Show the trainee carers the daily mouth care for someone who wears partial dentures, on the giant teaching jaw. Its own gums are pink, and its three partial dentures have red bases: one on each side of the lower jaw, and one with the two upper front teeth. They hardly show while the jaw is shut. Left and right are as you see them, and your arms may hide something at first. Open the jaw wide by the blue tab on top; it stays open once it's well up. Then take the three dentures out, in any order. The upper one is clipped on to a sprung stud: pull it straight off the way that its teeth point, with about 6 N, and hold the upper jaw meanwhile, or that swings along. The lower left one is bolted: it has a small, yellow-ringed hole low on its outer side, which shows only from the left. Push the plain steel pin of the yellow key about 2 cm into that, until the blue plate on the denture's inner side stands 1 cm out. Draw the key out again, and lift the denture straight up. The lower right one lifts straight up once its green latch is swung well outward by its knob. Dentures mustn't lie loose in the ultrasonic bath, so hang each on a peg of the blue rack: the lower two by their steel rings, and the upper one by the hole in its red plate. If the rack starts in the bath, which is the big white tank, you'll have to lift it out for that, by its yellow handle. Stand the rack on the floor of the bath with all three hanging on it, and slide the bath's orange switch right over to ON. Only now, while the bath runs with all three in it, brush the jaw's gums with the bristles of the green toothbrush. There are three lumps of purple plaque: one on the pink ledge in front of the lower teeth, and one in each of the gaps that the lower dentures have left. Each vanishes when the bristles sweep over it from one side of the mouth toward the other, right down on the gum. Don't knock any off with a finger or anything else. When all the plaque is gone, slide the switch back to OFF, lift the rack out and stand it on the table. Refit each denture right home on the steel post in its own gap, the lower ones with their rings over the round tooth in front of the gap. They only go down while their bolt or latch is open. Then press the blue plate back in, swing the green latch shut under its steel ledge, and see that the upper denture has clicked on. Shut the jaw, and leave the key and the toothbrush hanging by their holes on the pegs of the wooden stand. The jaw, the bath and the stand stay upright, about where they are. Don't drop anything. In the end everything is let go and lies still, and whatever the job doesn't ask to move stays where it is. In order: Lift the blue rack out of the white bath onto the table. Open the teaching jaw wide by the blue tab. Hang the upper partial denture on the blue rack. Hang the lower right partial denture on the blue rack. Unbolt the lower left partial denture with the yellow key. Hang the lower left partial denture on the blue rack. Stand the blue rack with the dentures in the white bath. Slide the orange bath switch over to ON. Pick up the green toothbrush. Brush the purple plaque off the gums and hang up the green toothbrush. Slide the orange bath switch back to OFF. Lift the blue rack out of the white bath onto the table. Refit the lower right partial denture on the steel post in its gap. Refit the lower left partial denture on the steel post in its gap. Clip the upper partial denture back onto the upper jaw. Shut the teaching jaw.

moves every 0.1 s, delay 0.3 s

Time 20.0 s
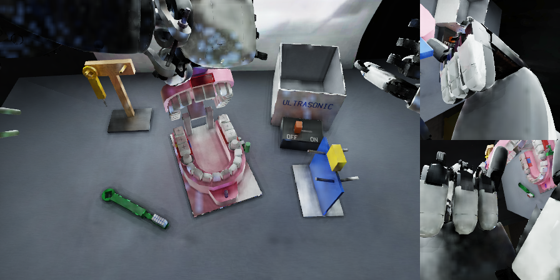C554 R559562318472582550587543477054 L492561330497599511595500530024

L489499533497499499490
L491501524497498500490
L491503524497499501490
L491504527497500500490
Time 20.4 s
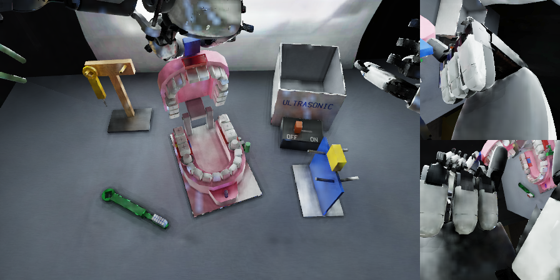C554 R559562318472582550587543477054 L488559341499600508595499530024

L491505525
L493506521498499501490
L494507519498499501490
L494507517
